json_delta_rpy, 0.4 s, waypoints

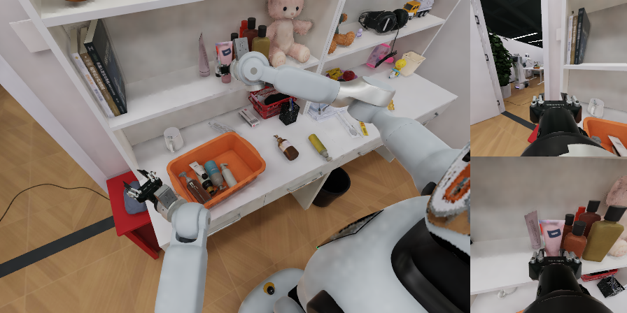R 806 -176 409, 86 -20 -47, -23 -97 -1, 49. L 614 323 265, 93 33 -18, 34 -94 0, 56. Camera 86 246 895, 51 -33 -79, -55 -84 0

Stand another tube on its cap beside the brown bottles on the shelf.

{"right": {"position": {"x": -0.9, "y": 2.0, "z": -4.7}, "rotation": {"roll": -0.1, "pitch": 0.5, "yaw": 0.0}, "grip": 0.65}, "left": {"position": {"x": 0.0, "y": 0.0, "z": -0.1}}}
